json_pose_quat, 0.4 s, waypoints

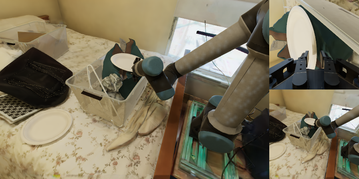R 483 -43 296, 55 -59 -59, -24 57 -79, 26. Camera 217 562 715, 29 -70 -65, -90 -44 8
{"arm": {"position": [0.483, -0.043, 0.296], "rotation": [0.209, -0.236, 0.860, -0.402], "gripper": 0.026}}

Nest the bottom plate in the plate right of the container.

{"arm": {"position": [0.496, -0.057, 0.282], "rotation": [0.210, -0.235, 0.859, -0.404]}}
